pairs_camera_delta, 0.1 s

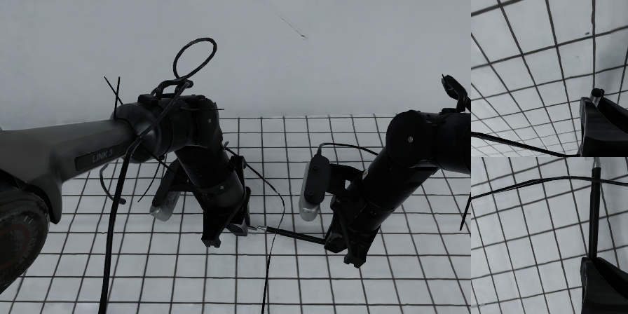R 143 122 574, -25 64 72, 27 -67 69, 7. L 7 104 602, 30 66 69, 27 -75 60, 10. Camera 570, -3 -66 -75

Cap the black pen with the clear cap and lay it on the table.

R: position x=-2 y=-1 z=-1 rotation rx=+0.1 ry=-0.2 rz=+0.5 grip=-7 | L: position x=+14 y=-3 z=-4 rotation rx=+1.2 ry=+1.0 rz=+0.3 grip=-10
